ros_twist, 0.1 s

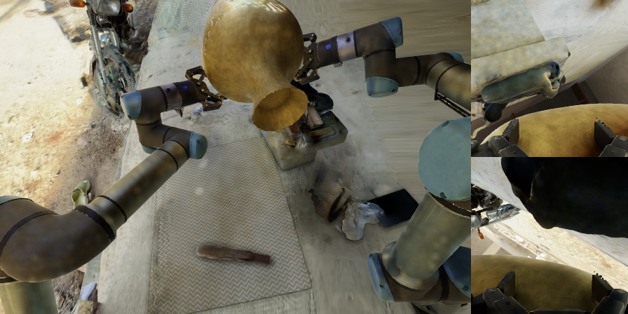R 678 -280 418, 49 78 -38, -80 24 -55, 88. L 692 -63 404, 36 -88 -30, 86 19 48, 87. Camera -9 -1 925, 60 -4 -80, -25 -96 -14

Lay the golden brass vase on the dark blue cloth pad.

right_twist: {linear: {x: 0.011, y: -0.027, z: -0.005}, angular: {x: 0.01, y: -0.05, z: 0.01}}
right_gripper: {position: 0.087}
left_twist: {linear: {x: 0.005, y: -0.029, z: -0.002}, angular: {x: 0.02, y: -0.06, z: -0.03}}
left_gripper: {position: 0.087}
